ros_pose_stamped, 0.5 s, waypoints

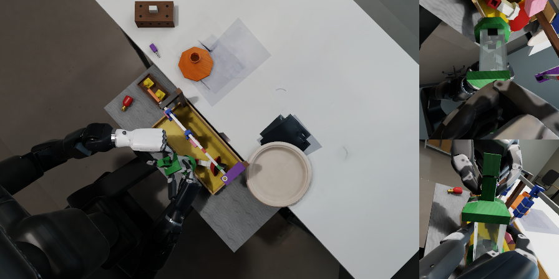R 368 16 87, 31 93 -18, 87 -20 45, 40, tips -14 80 179, -17 138 189, -23 87 125, -40 84 125, -57 84 116. L 350 31 126, -4 -89 -45, 90 -22 38, 16, tips 21 100 168, 22 144 173, 26 104 118, 46 107 114, 62 108 107. Camera 437 -63 1102, 6 8 -100, 80 -61 0
right_pose: {position: {x: 0.3683, y: 0.0160, z: 0.0870}, orientation: {x: -0.501, y: -0.583, z: -0.592, w: 0.241}}
right_gripper: {position: 0.0397}
right_thumb: {thumb_x: -0.0141, thumb_y: 0.0800, thumb_z: 0.1787}
right_index: {index_x: -0.0166, index_y: 0.1380, index_z: 0.1886}
right_middle: {middle_x: -0.0226, middle_y: 0.0869, middle_z: 0.1252}
right_ring: {ring_x: -0.0397, ring_y: 0.0839, ring_z: 0.1250}
right_little: {little_x: -0.0573, little_y: 0.0837, little_z: 0.1164}
left_pose: {position: {x: 0.3496, y: 0.0312, z: 0.1263}, orientation: {x: 0.726, y: 0.444, z: -0.291, w: 0.437}}
left_gripper: {position: 0.0160}
left_thumb: {thumb_x: 0.0211, thumb_y: 0.1005, thumb_z: 0.1683}
left_index: {index_x: 0.0224, index_y: 0.1437, index_z: 0.1735}
left_middle: {middle_x: 0.0258, middle_y: 0.1044, middle_z: 0.1181}
left_ring: {ring_x: 0.0463, ring_y: 0.1068, ring_z: 0.1138}
left_little: {little_x: 0.0617, little_y: 0.1082, little_z: 0.1073}

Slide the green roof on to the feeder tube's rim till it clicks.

right_pose: {position: {x: 0.3696, y: 0.0145, z: 0.0871}, orientation: {x: -0.502, y: -0.582, z: -0.593, w: 0.241}}
right_gripper: {position: 0.0000}
right_thumb: {thumb_x: -0.0141, thumb_y: 0.0799, thumb_z: 0.1788}
right_index: {index_x: -0.0165, index_y: 0.1379, index_z: 0.1886}
left_pose: {position: {x: 0.3648, y: 0.0260, z: 0.1333}, orientation: {x: 0.724, y: 0.449, z: -0.288, w: 0.438}}
left_gripper: {position: 0.0000}
left_thumb: {thumb_x: 0.0214, thumb_y: 0.0996, thumb_z: 0.1685}
left_index: {index_x: 0.0224, index_y: 0.1428, index_z: 0.1732}
